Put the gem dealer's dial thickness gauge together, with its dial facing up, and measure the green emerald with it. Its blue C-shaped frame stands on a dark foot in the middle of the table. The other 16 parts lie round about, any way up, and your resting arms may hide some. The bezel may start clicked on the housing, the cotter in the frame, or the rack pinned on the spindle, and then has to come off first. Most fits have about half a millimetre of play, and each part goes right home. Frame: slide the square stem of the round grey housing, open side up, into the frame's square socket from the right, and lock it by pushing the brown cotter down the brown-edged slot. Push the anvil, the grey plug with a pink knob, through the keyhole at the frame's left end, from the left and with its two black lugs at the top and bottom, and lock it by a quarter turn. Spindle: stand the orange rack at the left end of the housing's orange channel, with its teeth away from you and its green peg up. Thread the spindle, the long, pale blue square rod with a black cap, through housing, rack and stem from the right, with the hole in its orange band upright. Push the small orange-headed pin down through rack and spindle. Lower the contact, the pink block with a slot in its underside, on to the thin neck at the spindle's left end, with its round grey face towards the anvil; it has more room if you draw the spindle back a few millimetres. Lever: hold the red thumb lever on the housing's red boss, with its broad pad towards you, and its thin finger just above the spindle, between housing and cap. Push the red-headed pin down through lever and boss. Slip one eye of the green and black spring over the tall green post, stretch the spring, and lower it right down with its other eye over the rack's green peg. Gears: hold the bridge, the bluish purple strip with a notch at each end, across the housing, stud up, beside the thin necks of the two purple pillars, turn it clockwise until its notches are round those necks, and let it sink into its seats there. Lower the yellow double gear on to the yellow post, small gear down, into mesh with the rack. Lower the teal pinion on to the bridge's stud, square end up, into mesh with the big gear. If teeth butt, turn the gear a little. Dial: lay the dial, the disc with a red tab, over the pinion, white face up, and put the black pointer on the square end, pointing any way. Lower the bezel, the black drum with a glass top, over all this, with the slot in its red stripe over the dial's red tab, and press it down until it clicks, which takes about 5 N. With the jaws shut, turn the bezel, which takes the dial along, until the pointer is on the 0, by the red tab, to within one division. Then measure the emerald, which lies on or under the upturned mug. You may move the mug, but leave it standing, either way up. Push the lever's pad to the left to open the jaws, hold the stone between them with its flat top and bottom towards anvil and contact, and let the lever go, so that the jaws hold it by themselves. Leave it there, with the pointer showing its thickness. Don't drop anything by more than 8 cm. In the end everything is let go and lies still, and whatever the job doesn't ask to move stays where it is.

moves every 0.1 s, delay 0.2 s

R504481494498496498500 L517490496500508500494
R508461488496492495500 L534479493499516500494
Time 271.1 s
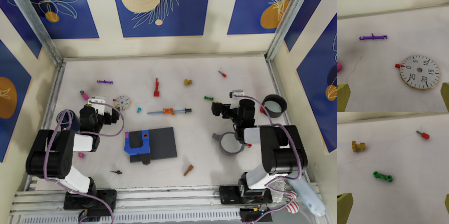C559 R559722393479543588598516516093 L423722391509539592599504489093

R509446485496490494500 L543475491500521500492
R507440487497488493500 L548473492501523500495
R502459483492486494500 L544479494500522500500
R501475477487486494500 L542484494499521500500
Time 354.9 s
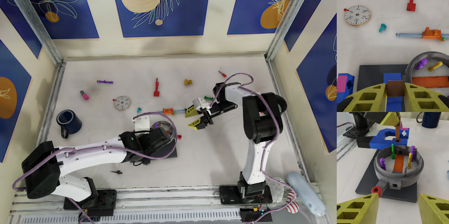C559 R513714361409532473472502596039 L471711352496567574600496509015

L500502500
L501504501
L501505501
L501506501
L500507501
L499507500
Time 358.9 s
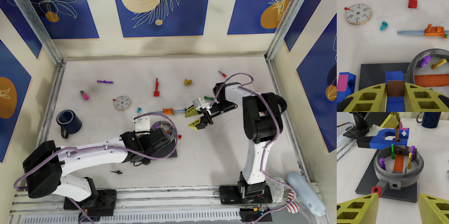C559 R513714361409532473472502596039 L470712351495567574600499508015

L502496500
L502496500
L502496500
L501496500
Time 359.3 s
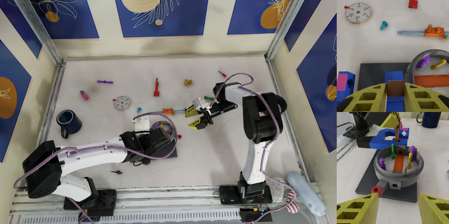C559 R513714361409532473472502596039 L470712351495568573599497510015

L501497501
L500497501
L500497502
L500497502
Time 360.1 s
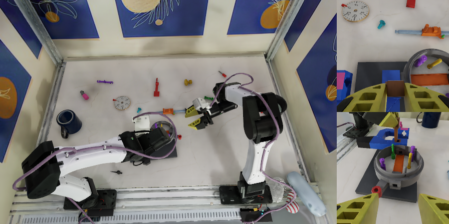C559 R513714361409532473472502596039 L471712351497569573599495509015

L498499501
L498499501
L498499501
L498499501
L499499501
hold
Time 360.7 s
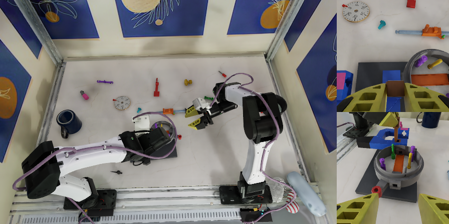C559 R513714361409532473472502596039 L471712351497568573599495509015

hold
hold
hold
L498496500499500502490
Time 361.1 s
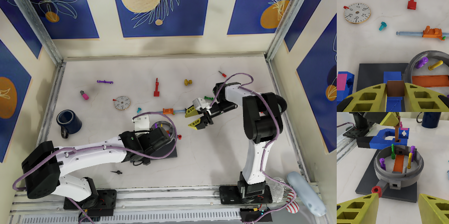C559 R513714361409532473472502596039 L471711352496568573599495510015

L496491500498499505490
L499491501498499503490
L501495502499499502490
L499506501
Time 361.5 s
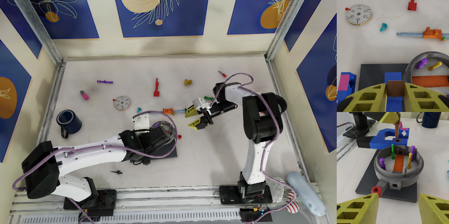C559 R513714361409532473472502596039 L471709352495568573599496510015

L499511501499500502490
L498513500
L497515500
L497515500
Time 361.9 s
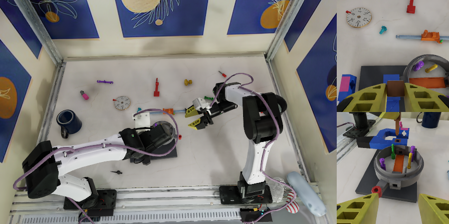C559 R513714361409532473472502596039 L471707352495568573599497510015

L497514500
L499511501
L499510501
L498509500
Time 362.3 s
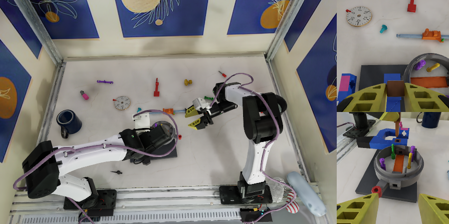C559 R513714361409532473472502596039 L471709352495568573599497510015

L499506500
L500503500
hold
hold
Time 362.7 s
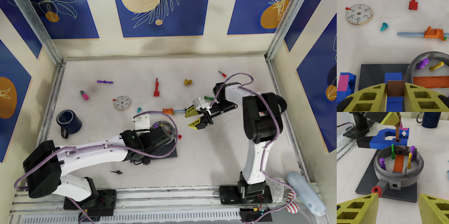C559 R513714361409532473472502596039 L471711352494568573599497510015

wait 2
L500502500
L501504500
L501505500
L500506500
L499506500
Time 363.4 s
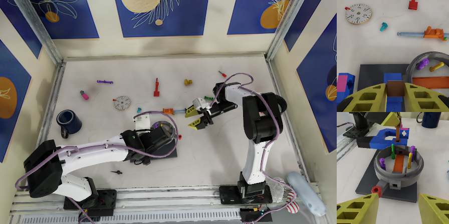C559 R513714361409532473472502596039 L471711352494568573599497510015

L499507499
L498507499
L498506498
L498506497
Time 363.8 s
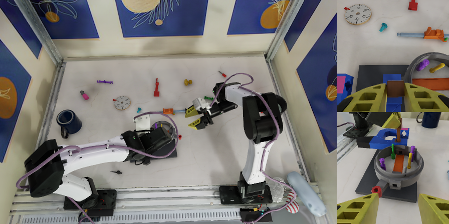C559 R513714361409532473472501596039 L471712353494567574599497511015

L498507497
L498506497
L498506497
L498506497
L498507497
L498506497
L498506497
L498506497
L498507497
L498506497
L497502497497500502490
L495498496496500503490
L496493496497500503490
L498487497497500502490
L500486498
L502487499499500499490
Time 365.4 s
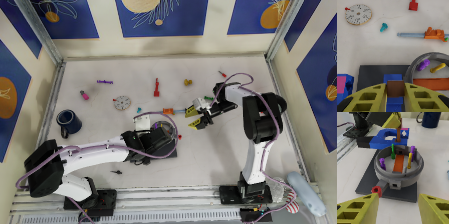C559 R513714361409532473472501596039 L470712352494567574599498511015

L504489500
L504490500500500497490
L504493500500500497490
L504496499500500497490
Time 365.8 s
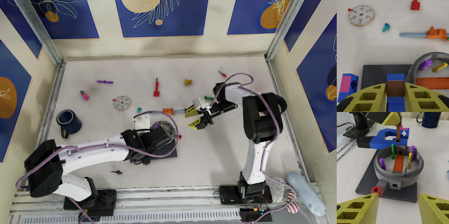C559 R513714361409532473472501596039 L470711352492568573599500511015

L504499498500501497490
L504500498500501497490
L503500498
L504498498
L504497498
L504497498
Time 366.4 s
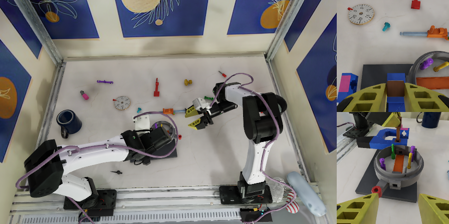C559 R513714361409532473472501596039 L470712352492568573599500511015

L504497498
L503497498
L503497499
L502497499
L502496500
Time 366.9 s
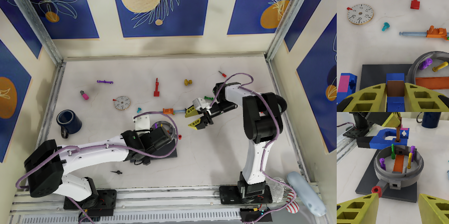C559 R513714361409532473472501596039 L470712352493568573599499511015

L501496500
L501497500
L501498500
hold
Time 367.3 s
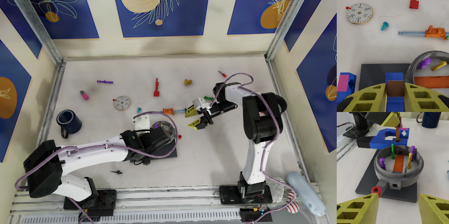C559 R513714361409532473472501596039 L470712352494568573599498510015

hold
L501495500500500499490
L500491500500500498490
L501491501
L501492501501500498490
L502497501
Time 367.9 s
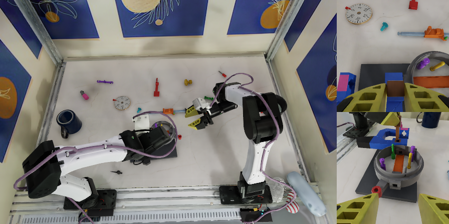C559 R513714361409532473472501596039 L470711352495568573599497510015

L502501502
L500504502
L499507502
L499507500
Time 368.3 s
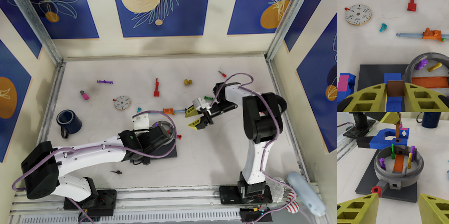C559 R513714361409532473472501596039 L471710352496568574599495510015

L497508499
L498506500
L498505500
L498504500
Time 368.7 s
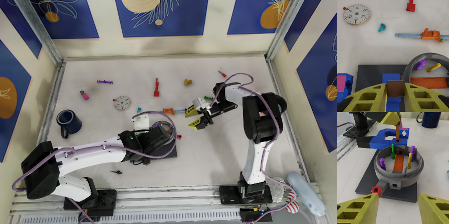C559 R513714361409532473472501596039 L471710352497567574599494510015

L498505500
L498504500
L498503500
L499502500
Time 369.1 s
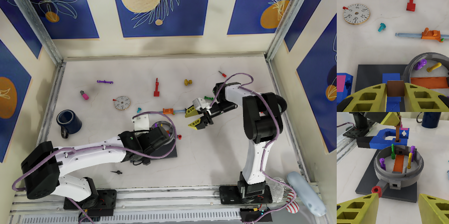C559 R513714361409532473472501596039 L471711352497567574599494510015

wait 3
L498496500499499502490
L496492499499499504490
L498491500499499503490
L501490501500499501490
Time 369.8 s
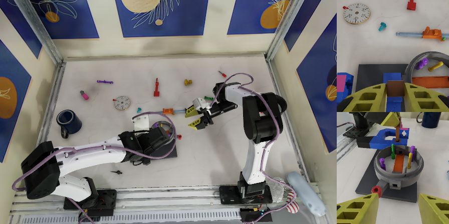C559 R513714361409532473472501596039 L470712352496568574599495510015

L503494502
L503498501
L502501501
L502503500
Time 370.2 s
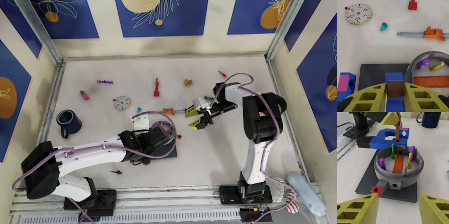C559 R513714361409532473472501596039 L470711352496568573599496510015

L502503500
L502503500
L501503500
L501503500
L501502500
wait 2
L500498501
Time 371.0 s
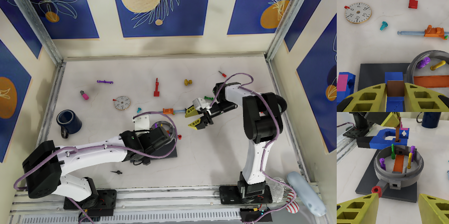C559 R513714361409532473472501596039 L470712352495568573599497510015

L500498501
L500498501
L500498501
hold
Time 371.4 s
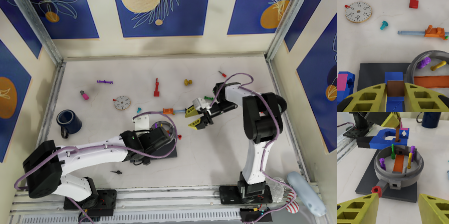C559 R513714361409532473472501596039 L470712352495568573599496511015

hold
L501500501
L502502501
L502504501
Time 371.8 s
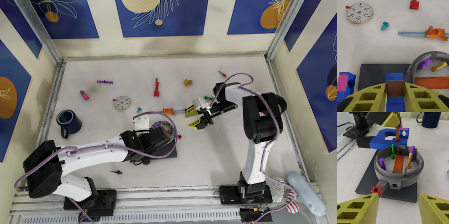C559 R513714361409532473472501596039 L470712352494568573599497511015

L502505501
L501506500
L500508499
L500508499
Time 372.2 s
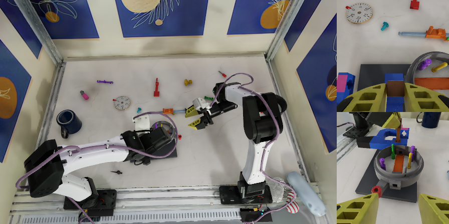C559 R513714361409532473472501596039 L470712352494567574599497511015

L500508499
L500508499
L500508499
L500508499
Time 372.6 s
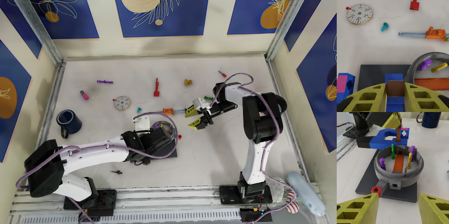C559 R513714361409532473472501596039 L470712352493567574599497511015

L500508499
L500508499
L500508499
L500508499
L500508499
L500508499
L501508499
L501508498
L501508498
L500504497497501500490
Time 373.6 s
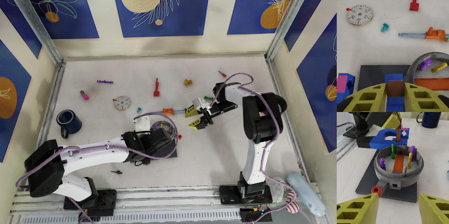C559 R513714361409532473472501596039 L470712352493566575599498511015

L498499496496501501490
L499494497497501500490
L500489497497501500490
L501489498497501499490
L502489499498501498490
L502492498498501498490
L502492498498501498490
L502495498498501498490
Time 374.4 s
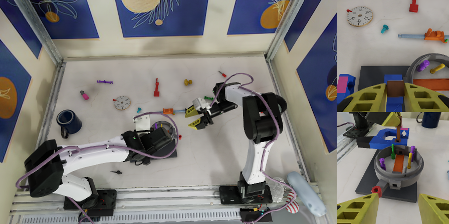C559 R513714361409532473472501596039 L471711352493566575599498511015

L501498498498501498490
L501501497498502498490
L501503497498502498490
L501503497498502498490
L500502496497502498490
L500501497497502499490
L500500497497502499490
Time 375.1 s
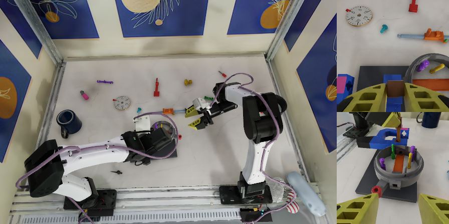C559 R513714361409532473472501596039 L471712353494566575599497511015

L500500497
L500500497
L499500497
L498499498
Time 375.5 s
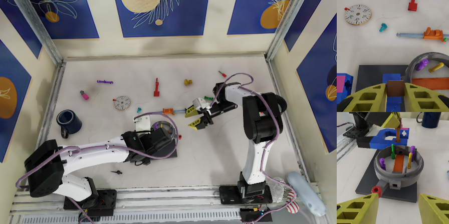C559 R513714361409532473472501596039 L471712352495567574599496511015

L498499499
L497500499
L497501499
L498501499
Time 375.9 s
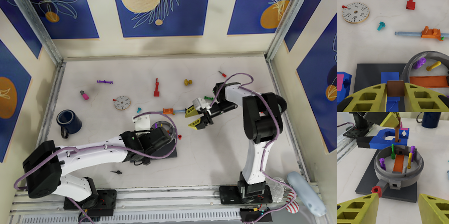C559 R513714361409532473472501596039 L472712352497568574599494510015

L498500499
hold
hold
hold
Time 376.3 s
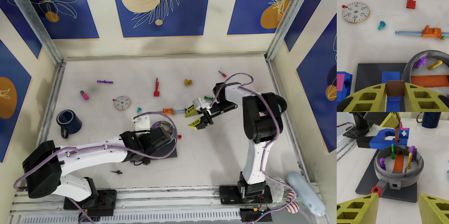C559 R513714361409532473472501596039 L471712352496568573599495509015

hold
hold
hold
L498495503
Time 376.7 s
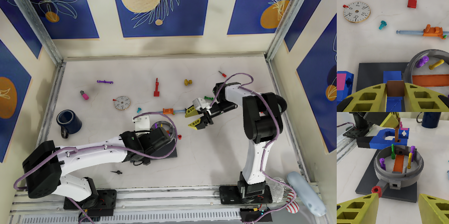C559 R513714361409532473472501596039 L471712351496568573599496509015

L496490505501500499490
L497490506
L499492504501499498490
L503499502
L504502500
L504505499
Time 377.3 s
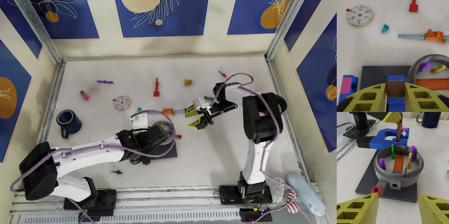C559 R513714361409532473472501596039 L469710353496568574599496510015

L504507498
L503507499
L504506500
L505504501
L505503501
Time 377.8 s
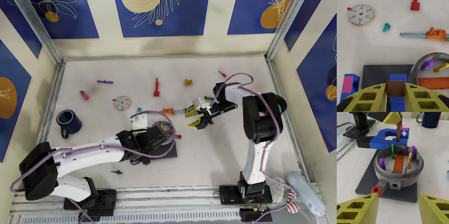C559 R513714361409532473472501596039 L469711352495568573599497510015

L505503501
L505503501
L505503501
L504503501
L503503500
L502502500
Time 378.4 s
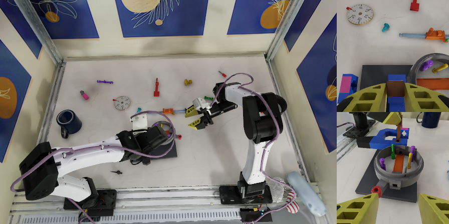C559 R513714361409532473472501596039 L469711352495568574599495511015

hold
hold
hold
hold
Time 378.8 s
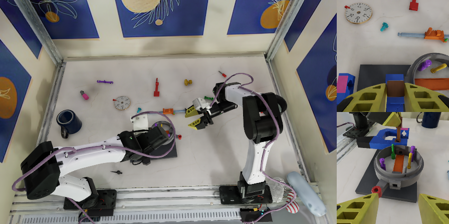C559 R513714361409532473472501596039 L470712352496568574599494511015

L500496498499501502490
L500491497498501503490
L501490499499501502490
L503489501500500500490
L503493502
L503496501
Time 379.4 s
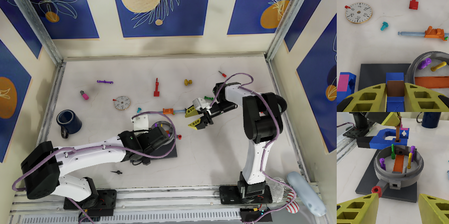C559 R513714361409532473472501596039 L470711352496568573599495510015

L502499501
L502501500
L501501501500500500490
hold
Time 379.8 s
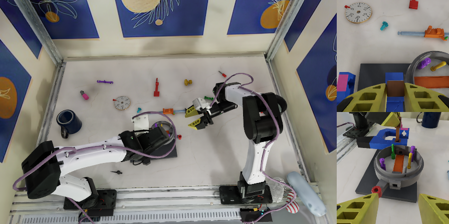C559 R513714361409532473472501596039 L470712352495568573599496510015

hold
hold
hold
L500501500
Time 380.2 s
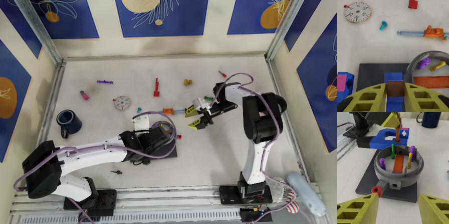C559 R513714361409532473472501596039 L470712352496568573599496510015

L501503501
L500505500
L498507500
L497507499
L497507498
L497507498
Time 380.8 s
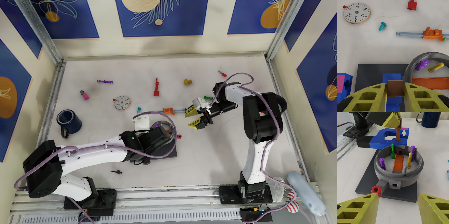C559 R513714361409532473472501596039 L471712352496567574599495510015

L497507498
L497507498
L497507498
L498507497
L498507497
L497507498
L497507498
L497507498
L498507497
L498507497
L498506498
L498504499499500501490
L498503499
L499502499
L498502499
L498502498500500500490
L498502498
L497502498
L497503498
L496503497
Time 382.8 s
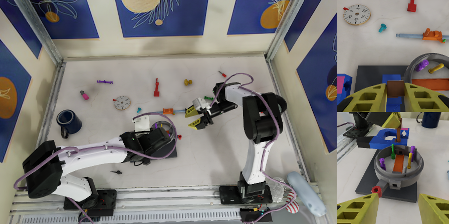C559 R513714361409532473472501596039 L471712353496566575599494510015

L496503497
L496503497
L496503497
L497503497
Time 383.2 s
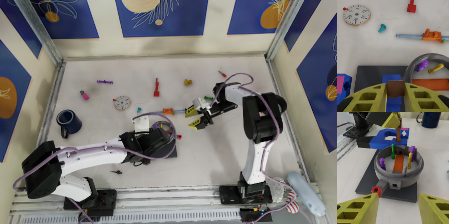C559 R513714361409532473472501596039 L471712353496566575599494510015

L497503497
L497503498
L497503498
L497502498
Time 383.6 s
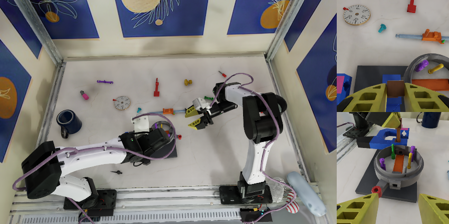C559 R513714361409532473472501596039 L471712352497565576599493511015

L498502498
L498502498
L498502498
L498502498
L498502498
L498502498
L499502499
L499502499
L499502499
L499502499
L499501499
L499501499
L498500498
L499498499
L499497499
L500497499
L500497499
L500497499
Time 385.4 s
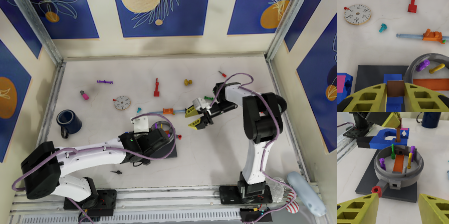C559 R513714361409532473472501596039 L470712352496566575599493511015

L500497499
L502495502
L503494502
L503494502
